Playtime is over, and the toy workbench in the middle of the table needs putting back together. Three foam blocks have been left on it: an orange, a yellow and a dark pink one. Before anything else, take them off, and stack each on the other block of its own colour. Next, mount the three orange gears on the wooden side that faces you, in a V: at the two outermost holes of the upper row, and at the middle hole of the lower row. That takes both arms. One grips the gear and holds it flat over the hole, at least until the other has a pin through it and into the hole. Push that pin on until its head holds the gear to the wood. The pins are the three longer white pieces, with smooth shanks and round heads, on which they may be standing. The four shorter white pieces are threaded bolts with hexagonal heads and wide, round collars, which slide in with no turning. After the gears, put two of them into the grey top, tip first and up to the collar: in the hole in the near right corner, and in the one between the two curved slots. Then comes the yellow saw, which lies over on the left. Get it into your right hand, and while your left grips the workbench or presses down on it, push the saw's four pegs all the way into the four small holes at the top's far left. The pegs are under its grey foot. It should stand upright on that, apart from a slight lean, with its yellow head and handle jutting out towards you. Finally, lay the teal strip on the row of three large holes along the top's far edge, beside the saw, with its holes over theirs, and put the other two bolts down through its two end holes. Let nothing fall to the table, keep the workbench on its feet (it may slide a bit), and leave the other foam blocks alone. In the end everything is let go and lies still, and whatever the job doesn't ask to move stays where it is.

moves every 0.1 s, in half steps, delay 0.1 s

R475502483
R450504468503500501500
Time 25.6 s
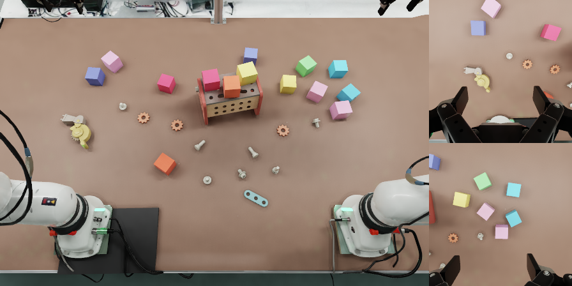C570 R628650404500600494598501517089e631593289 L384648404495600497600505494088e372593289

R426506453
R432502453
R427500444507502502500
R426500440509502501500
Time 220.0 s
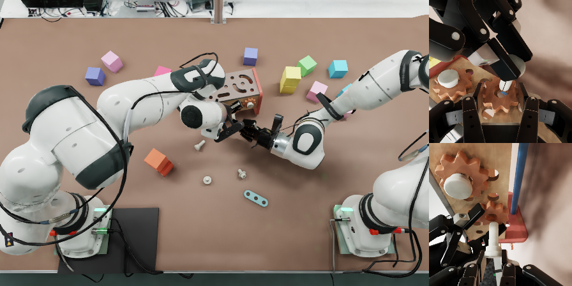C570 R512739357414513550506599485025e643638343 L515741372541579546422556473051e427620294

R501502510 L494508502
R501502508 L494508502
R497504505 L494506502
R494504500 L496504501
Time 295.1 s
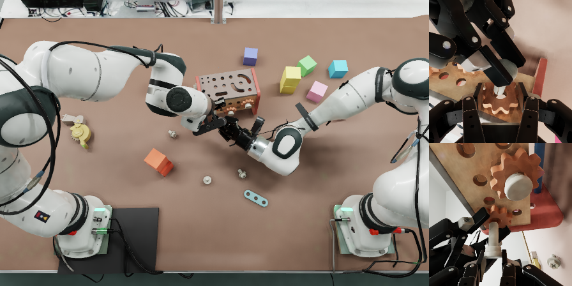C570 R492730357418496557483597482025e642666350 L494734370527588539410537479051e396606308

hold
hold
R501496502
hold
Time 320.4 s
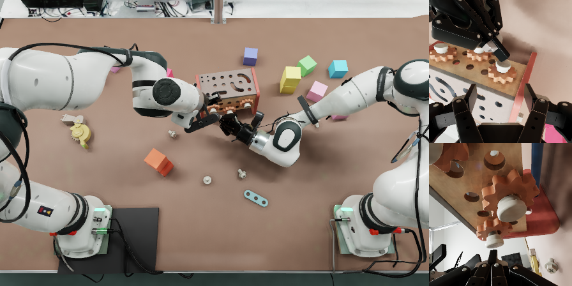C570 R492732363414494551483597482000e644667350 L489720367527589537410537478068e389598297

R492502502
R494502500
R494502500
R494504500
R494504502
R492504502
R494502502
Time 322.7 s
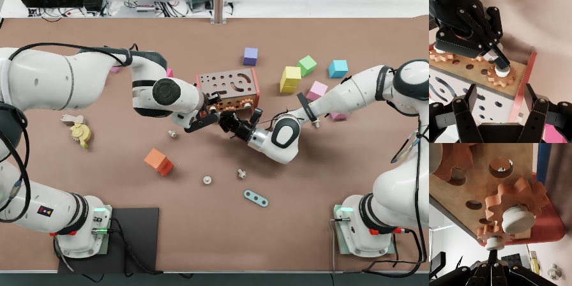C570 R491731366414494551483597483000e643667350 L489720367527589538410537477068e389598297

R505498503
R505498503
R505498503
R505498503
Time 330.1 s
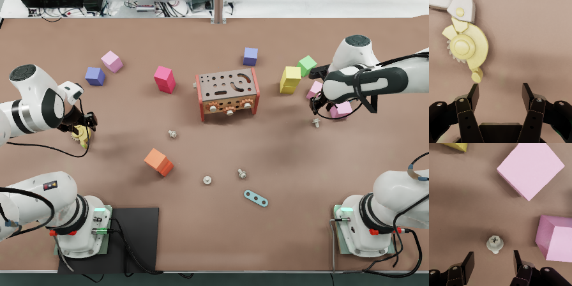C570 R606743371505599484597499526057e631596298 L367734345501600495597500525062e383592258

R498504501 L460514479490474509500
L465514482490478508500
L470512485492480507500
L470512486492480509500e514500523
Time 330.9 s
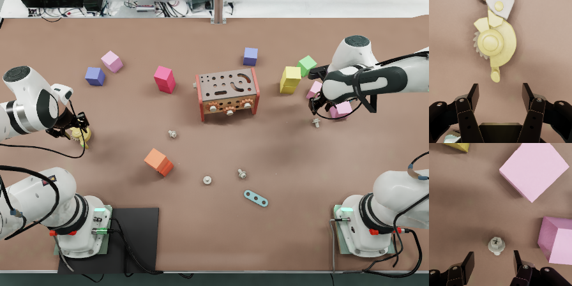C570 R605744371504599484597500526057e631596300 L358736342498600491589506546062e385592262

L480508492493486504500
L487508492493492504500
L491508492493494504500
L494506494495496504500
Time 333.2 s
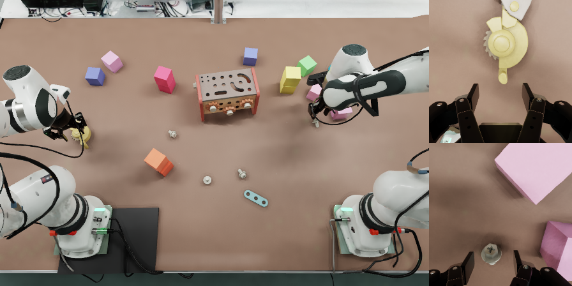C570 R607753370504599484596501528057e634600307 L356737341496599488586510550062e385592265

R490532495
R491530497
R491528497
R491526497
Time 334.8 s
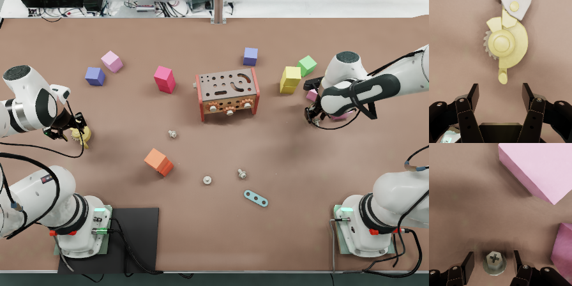C570 R605759368504599483597500526057e635603312 L356737341496599488586510550062e385592265

hold
hold
hold
hold
R501498497500500500460
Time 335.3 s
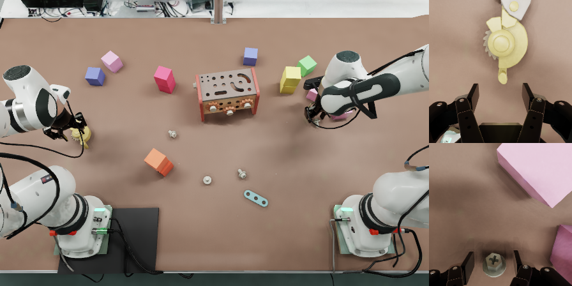C570 R605759369504599484597500526057e635603312 L356737341496599488586510550062e385592265

R501498497500500500460
R501498497500500500460
R501498497500500500462
R501498497500500500469
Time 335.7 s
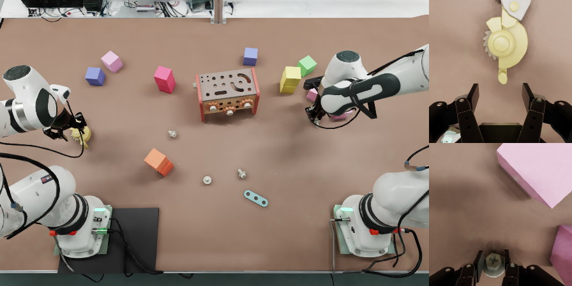C570 R605759369504599484597500526032e635602312 L356737341496599488586510550062e385592265

R501498497500500500469
R501498497500500500469
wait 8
R496464499501498502490
R492430501499496504490
R470396505500488513490
R453374511502478518490
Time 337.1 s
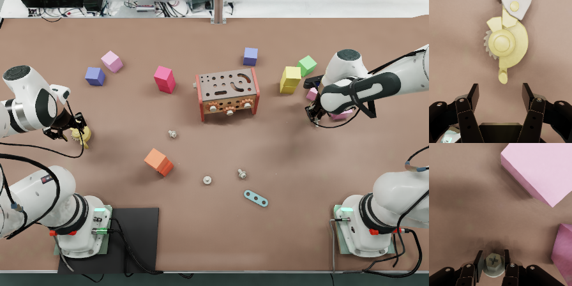C570 R604756369503599483597502526032e634601309 L356737341496599488586510550062e385592264

R434370517506470525490
R418376520506464532490
R407390524507460535490
R402402528509460539490
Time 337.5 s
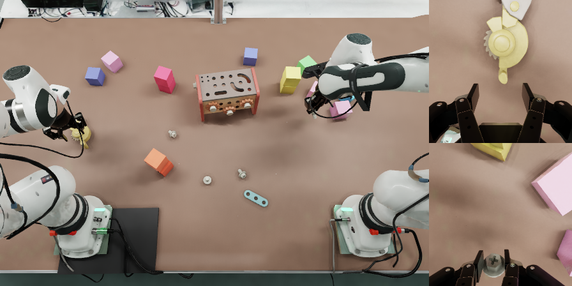C570 R592737371491598485590515541032e629595296 L356737341496599488586510550062e385592264

R397416531511460541490
R395424532512460542490
R399432531511460541490
R400436530513462540490
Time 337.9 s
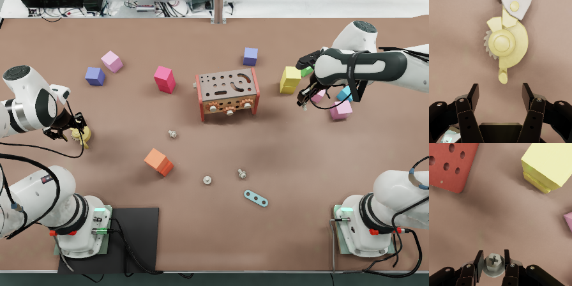C570 R579728374477597487579526556032e626594291 L356737341496599488586510550062e385592264

R420448526511470532490
R418448527513472534490
R412448527514472536490
R419452524511474532490
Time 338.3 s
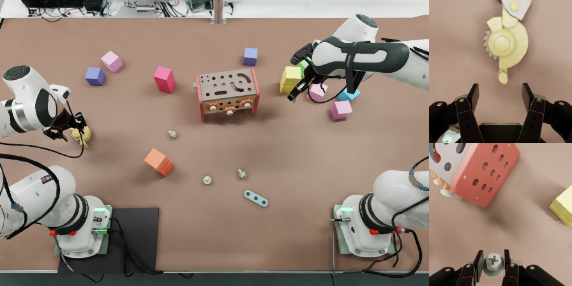C570 R567721377464593489563533570032e625594290 L356737341496599488586510550062e385592264

R414452528513474534490
R407450530516472535490
R414456528513476534490
R407458530516474535490
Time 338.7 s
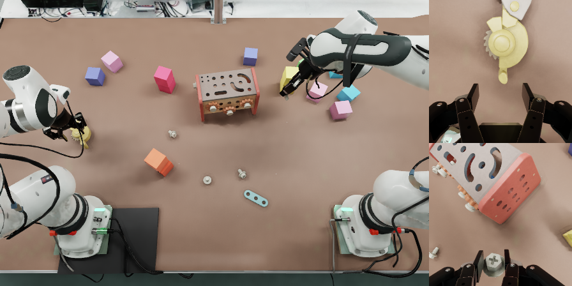C570 R558715379455589490550534580032e625594291 L356737341496599488586510550062e385592264

R399460533517472539490
R412468533514476536490
R405472537516476537490
R398476542521476539490
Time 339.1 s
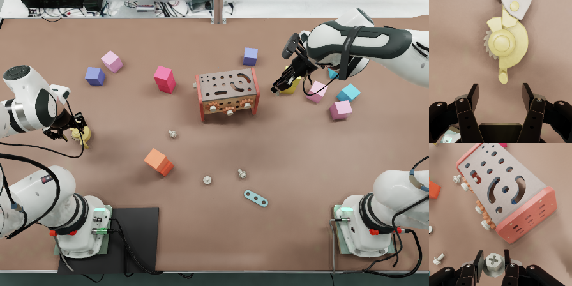C570 R548711380446583490535533587032e625595293 L356737341496599488586510550062e385592264

R409480538518480536490
R411486535517482534490
R417490535517484532490
R419490535516486530490
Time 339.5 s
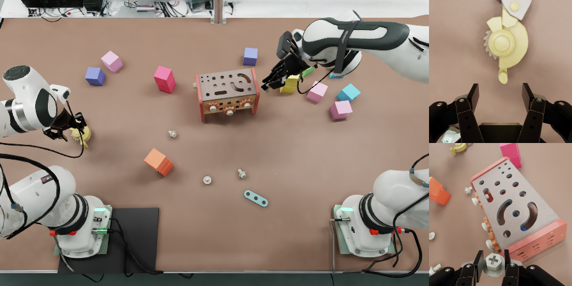C570 R538710383437577491522529593032e627596299 L356737341496599488586510550062e385592264

R426490532516488529490
R442490529510492524490e525526557
R452496528509494520490e524526553
R461500528506496517490
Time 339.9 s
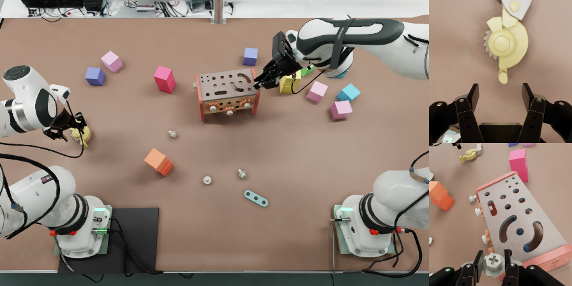C570 R532711384432573491515525596032e629599304 L356737341496599488586510550062e385592264

R467502528506496517490
R471504528505498515490
R471504528507498515490
R469504527507498515490
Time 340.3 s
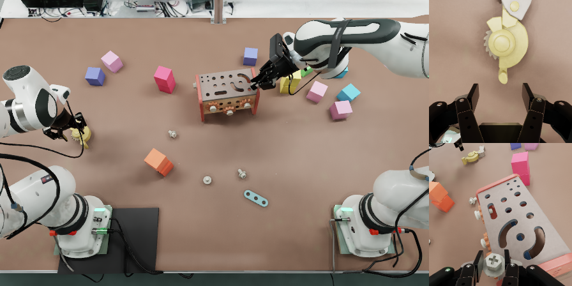C570 R530713384430571491513524596032e630600308 L356737341496599488586510550062e385592264

R470502524505498515490
R472498524504498513490
R474494523502500514490
R476490523504500511490
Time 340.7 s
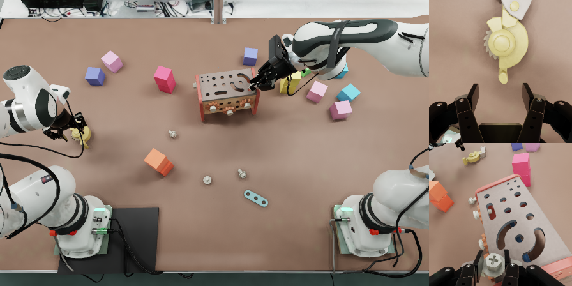C570 R529715385429570491511523597032e631602310 L356737341496599488586510550062e385592264

R478490522504500511490
R480488521504502511490
R480490521503502510490
R481492519501502510490
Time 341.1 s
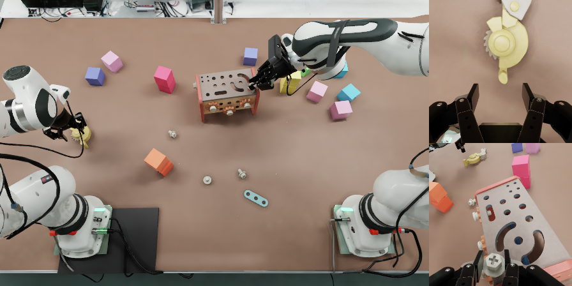C570 R528714386428569492511522597032e631602312 L356737341496599488586510550062e385592264

R487496513500500506490
R492498507
R497500503
hold
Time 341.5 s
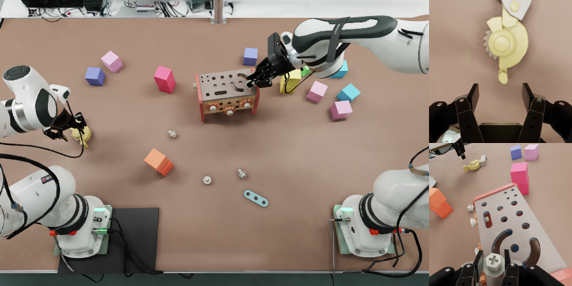C570 R526713388426566492510523597032e632604314 L356737341496599488586510550062e385592264

hold
R501500497
R503500497
R503500497
R503500497
R504500499
R506500498
R506500498
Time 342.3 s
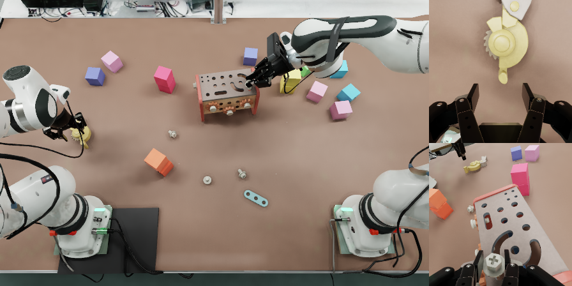C570 R526713388425566492510523597032e632604314 L356737341496599488586510550062e385592264

R506500498
R506500498
R506500498
R506500498
R505500496
R503502497
R503502495
R501502496
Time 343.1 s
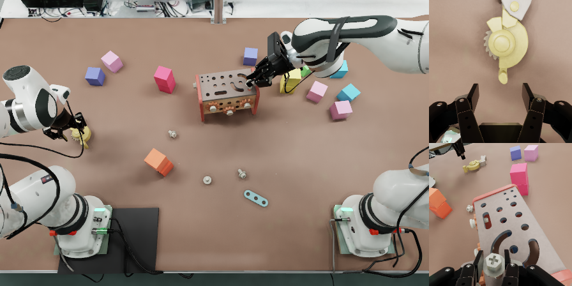C570 R526713388426567493510522597032e632604314 L356737341496599488586510550062e385592264

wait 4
R500502500
R499504498
R499506498
R499508498
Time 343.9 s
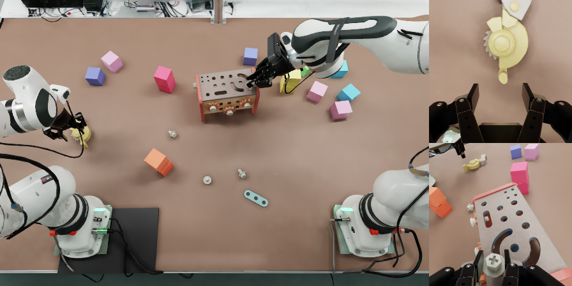C570 R526714387426567492510522597032e632604313 L356737341496599488586510550062e385592264

R500508500501502502490
R498510501
R497508503
R497508505
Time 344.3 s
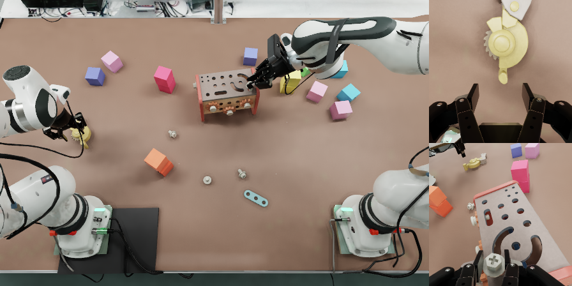C570 R527715387427567492510523597032e632604313 L356737341496599488586510550062e385592264

R496506506
R496506506
R494506506
R494506508
R494506508
R492506509
R492508507
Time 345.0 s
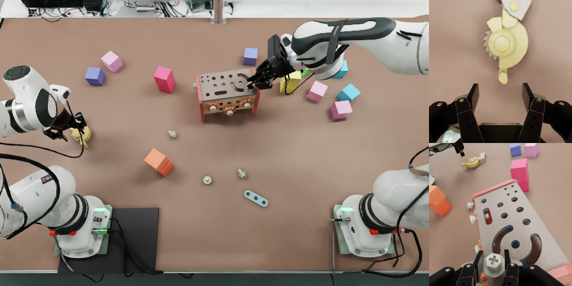C570 R527715387427568493511522597032e632604314 L356737341496599488586510550062e385592264

R491508505
R491508505
R491506505
R492504507
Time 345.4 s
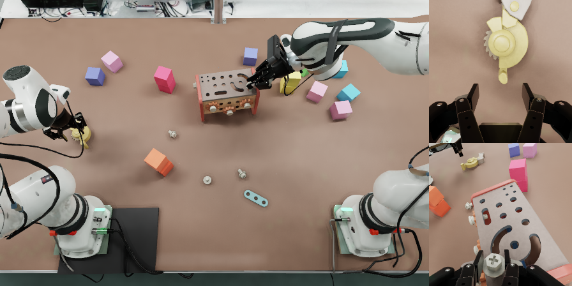C570 R527715387427568493512522597032e632604314 L356737341496599488586510550062e385592264

R492506507
R492506507
R492506509
R490506509
R490506509
R490506509
R492506507
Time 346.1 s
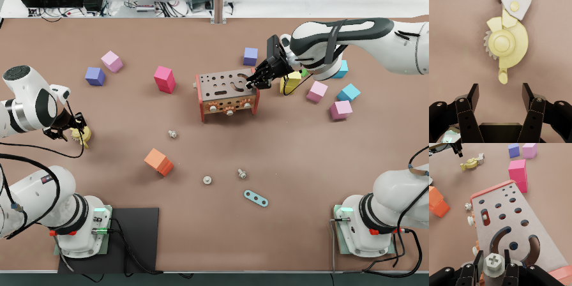C570 R526716388426567494512522597032e632604315 L356737341496599488586510550062e385592264

R497506503504498505490
R498506501507498508490
R501504497510498511490
R502502493513498513490
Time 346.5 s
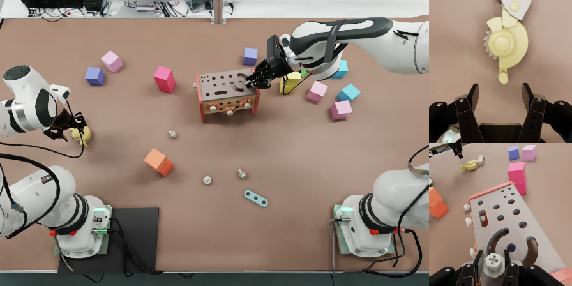C570 R525717389424565495511519598032e632605316 L356737341496599488586510550062e385592264

R506498492513500513490
R506496492513500515490
R504494492508500510490
R504492494504498507490
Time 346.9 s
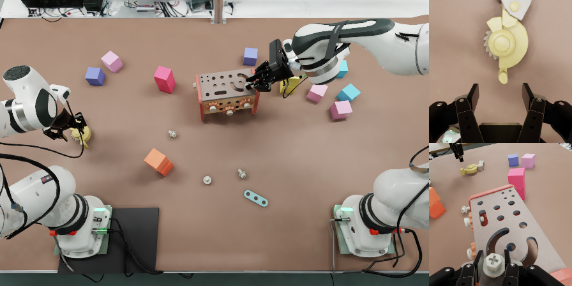C570 R526718388421562499510514598032e634606317 L356737341496599488586510550062e385592264

R503490497
R501488497
R501488497
R501490497
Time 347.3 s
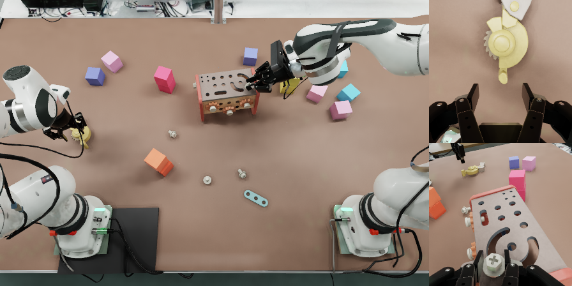C570 R526717388420560499509513599032e636606317 L356737341496599488586510550062e385592264

R503494497
hold
hold
hold
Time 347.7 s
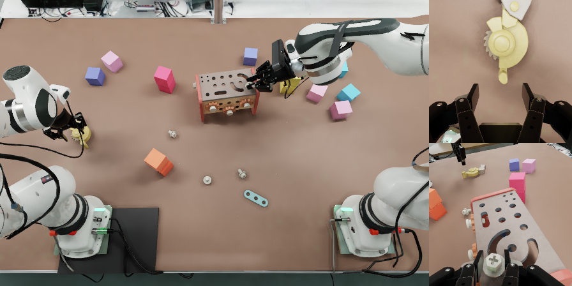C570 R526716388420560500509513599032e637606317 L356737341496599488586510550062e385592264

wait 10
R499502498503500503490
R501502497506500504490
R501502497506500506490
R504502499509500508490
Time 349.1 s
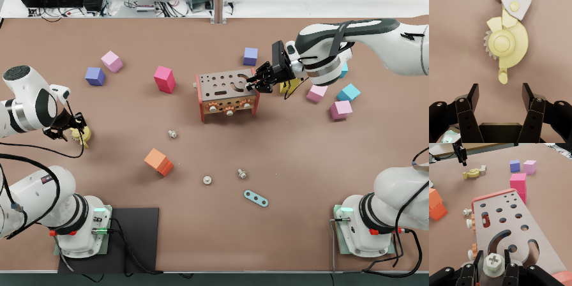C570 R526717387419559500508512599032e637606317 L356737341496599488586510550062e385592264

R506502500509502508490
R506504500509502508490
R506506500509502508490
R506508500509502508490
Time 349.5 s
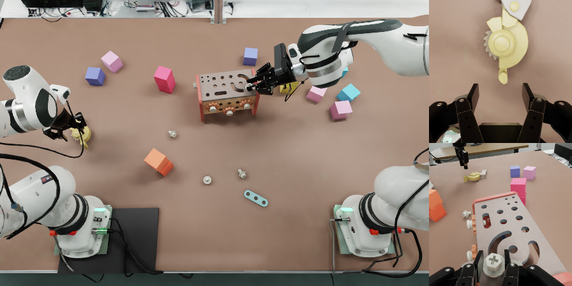C570 R526717386417555502508508599032e640607318 L356737341496599488586510550062e385592264

R507510502508502506490
R507510502506502504490
R505512503
R504512505
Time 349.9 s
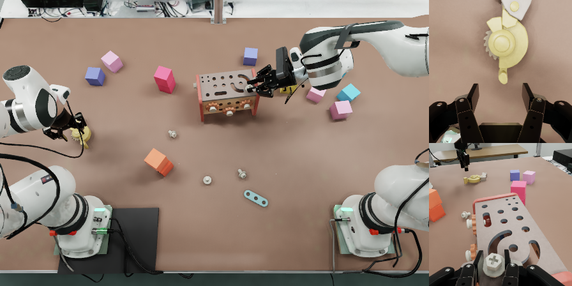C570 R527719386415552504508504600032e643610321 L356737341496599488586510550062e385592264

R504514505
R504514507
R504510507
R504506507
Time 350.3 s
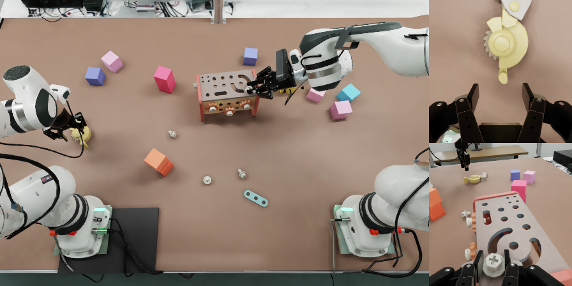C570 R527720385414551504507504600032e644611322 L356737341496599488586510550062e385592264

R503504510
R503502510
R503502510
R503502510
R502500508
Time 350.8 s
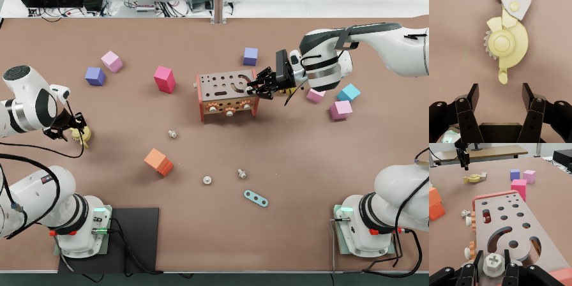C570 R527721385414552504508504600032e644611323 L356737341496599488586510550062e385592264

R502500508
R502500508
R502500506
R502500506
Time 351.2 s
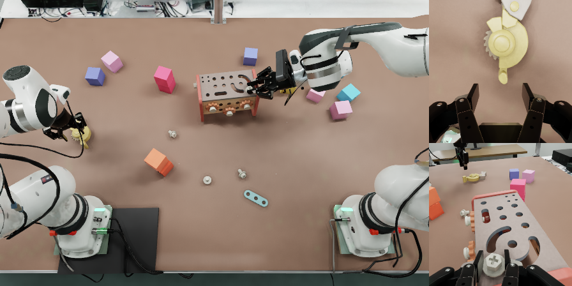C570 R527721386415552505508504600032e644611323 L356737341496599488586510550062e385592264

hold
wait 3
R501500504501500502515
R501500504501500502515
R501500504501500502515
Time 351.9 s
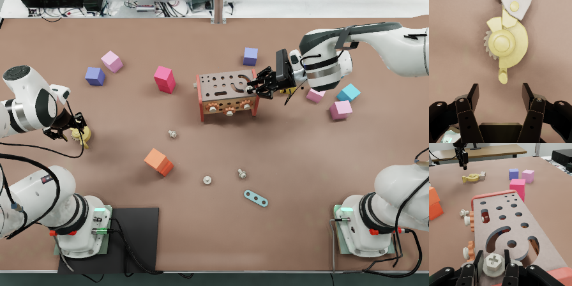C570 R527721386415552506509504600039e644612323 L356737341496599488586510550062e385592264

R500500500501500502507
R497498497
R496498493
R496496493
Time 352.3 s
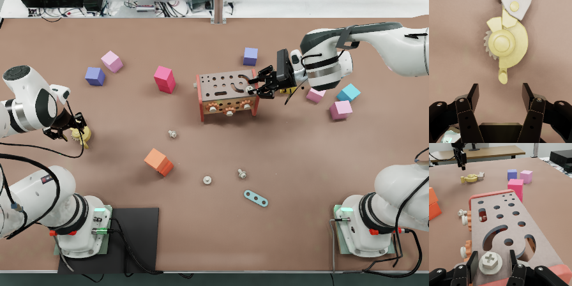C570 R528721387414551506509503600046e645613324 L356737341496599488586510550062e385592264

R496496495
R496496495
R496496495
R496496495
R498496494
R501498496
